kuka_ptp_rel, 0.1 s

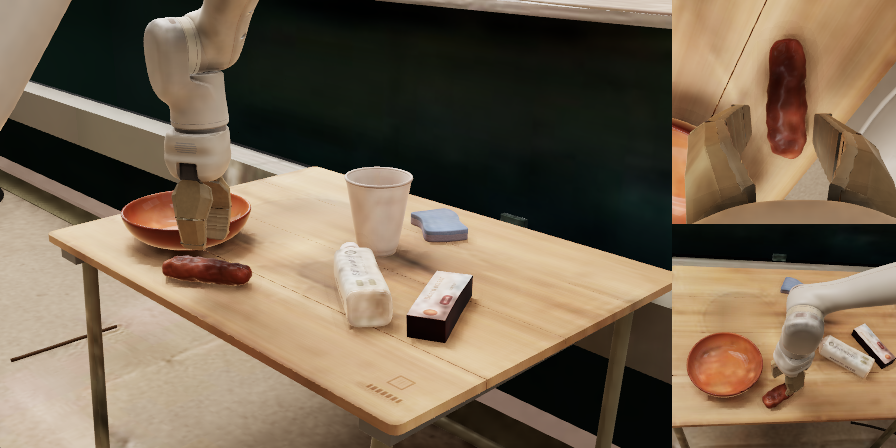R joints 2 38 56 109 140 -52 -41, 436 48 67, 0 -1 -100, -86 -51 0, 99. Camera -244 -952 513, 64 69 -34, 73 -68 0

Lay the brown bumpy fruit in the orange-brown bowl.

PTP_REL {A1 0.21, A2 0.77, A3 -0.22, A4 0.24, A5 -1.22, A6 0.58, A7 0.97}
GRIP(100.3)
